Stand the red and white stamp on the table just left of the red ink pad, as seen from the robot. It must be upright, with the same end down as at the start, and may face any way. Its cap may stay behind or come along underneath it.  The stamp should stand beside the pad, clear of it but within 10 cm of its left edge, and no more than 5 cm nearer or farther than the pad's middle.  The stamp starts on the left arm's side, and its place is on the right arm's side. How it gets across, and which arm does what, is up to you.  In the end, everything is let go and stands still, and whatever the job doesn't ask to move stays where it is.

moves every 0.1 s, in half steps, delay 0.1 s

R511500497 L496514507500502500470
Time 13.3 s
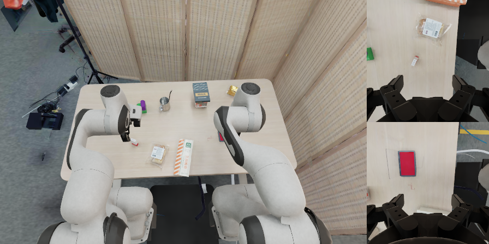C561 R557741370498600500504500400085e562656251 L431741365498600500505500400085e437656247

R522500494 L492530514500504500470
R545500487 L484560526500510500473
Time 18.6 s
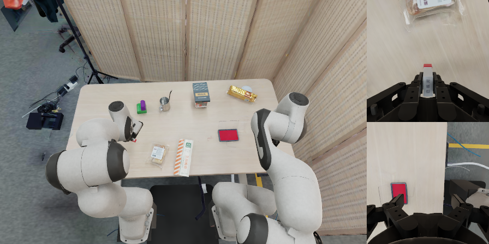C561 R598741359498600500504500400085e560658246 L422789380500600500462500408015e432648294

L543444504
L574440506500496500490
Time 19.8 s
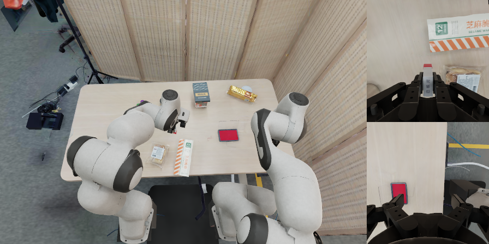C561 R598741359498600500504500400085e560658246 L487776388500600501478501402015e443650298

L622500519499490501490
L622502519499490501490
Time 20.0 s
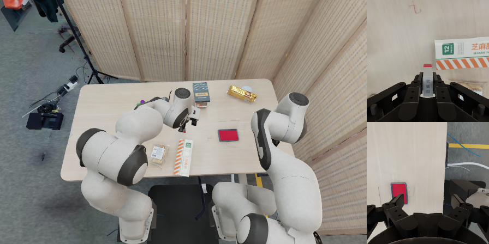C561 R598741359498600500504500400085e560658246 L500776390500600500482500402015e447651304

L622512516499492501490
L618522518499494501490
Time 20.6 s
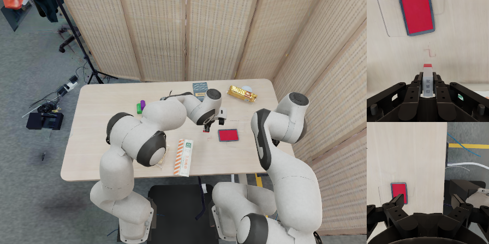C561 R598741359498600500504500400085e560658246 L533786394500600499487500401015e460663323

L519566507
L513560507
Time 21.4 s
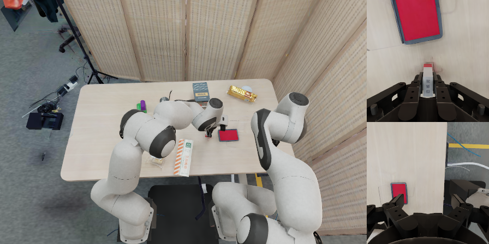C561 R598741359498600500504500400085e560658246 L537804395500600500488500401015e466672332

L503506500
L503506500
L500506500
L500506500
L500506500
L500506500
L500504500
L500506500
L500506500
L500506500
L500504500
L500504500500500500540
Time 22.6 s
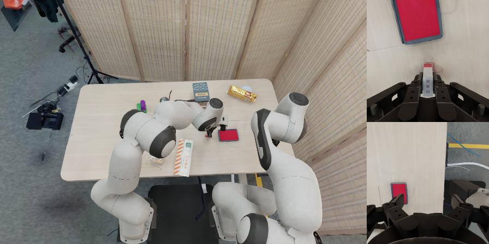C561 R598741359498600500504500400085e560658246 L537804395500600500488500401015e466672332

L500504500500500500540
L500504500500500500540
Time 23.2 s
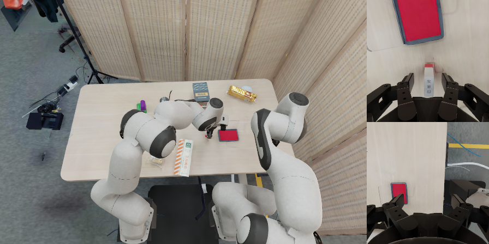C561 R598741359498600500504500400085e560658246 L538803395500600500488500401054e466671331

L498414496
L497400497
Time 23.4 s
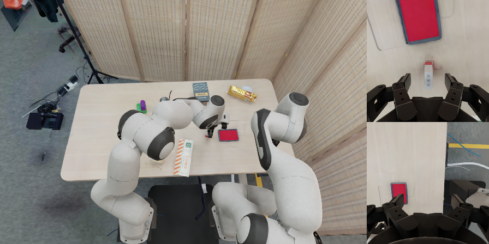C561 R598741359498600500504500400085e560658246 L538796395499600500488500401060e465668328

L497400494
L498422496
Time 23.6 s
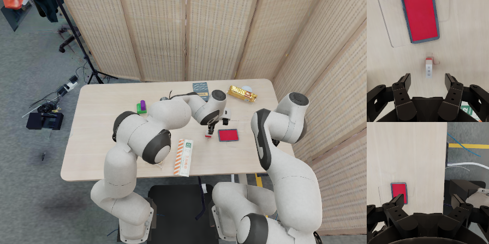C561 R598741359498600500504500400085e560658246 L538785395499600501488500401060e462664324

L498440496
L500474497
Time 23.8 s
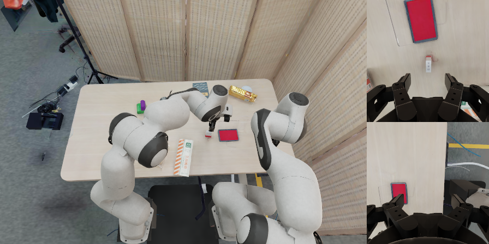C561 R598741359498600500504500400085e560658246 L538777395499600500488500401060e460662321

L500494497
L498504496
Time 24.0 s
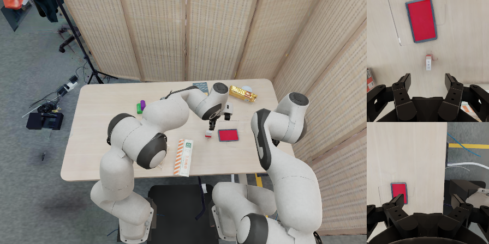C561 R598741359498600500504500400085e560658246 L538774395499600500488500401060e460661320

hold
hold
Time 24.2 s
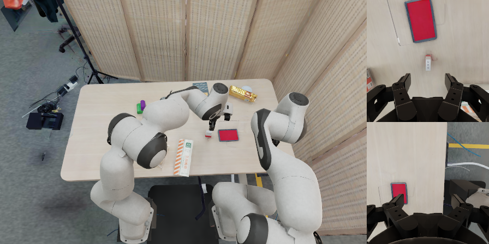C561 R598741359498600500504500400085e560658246 L538775395499600500488500401060e460661320

hold
hold
hold
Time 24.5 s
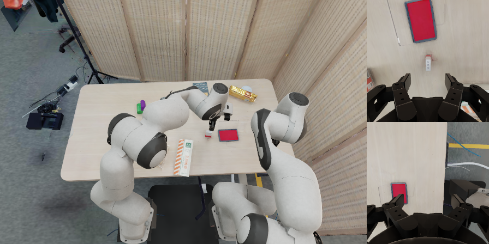C561 R598741359498600500504500400085e560658246 L538775395499600500488500401060e460661320

hold
hold
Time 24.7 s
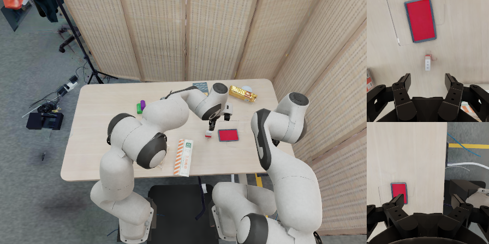C561 R598741359498600500504500400085e560658246 L537775395499600500488500401060e460661320

hold
hold
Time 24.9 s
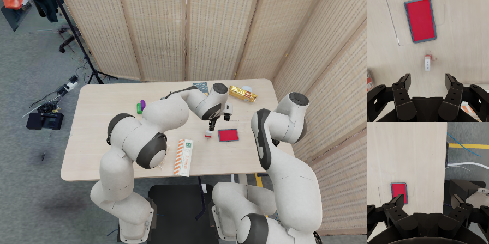C561 R598741359498600500504500400085e560658246 L537775395499600500488500401060e460661320

hold
hold
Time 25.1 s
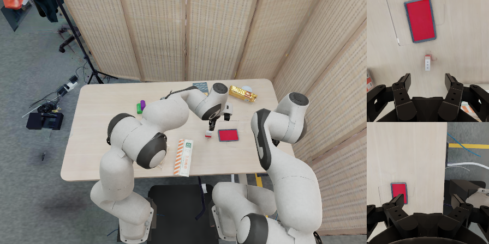C561 R598741359498600500504500400085e560658246 L537775395499600500488500401060e460661320

hold
hold
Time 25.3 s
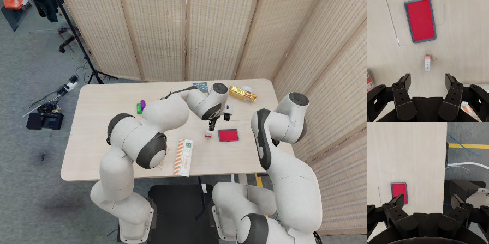C561 R598741359498600500504500400085e560658246 L537775395499600500488500401060e460661320

done
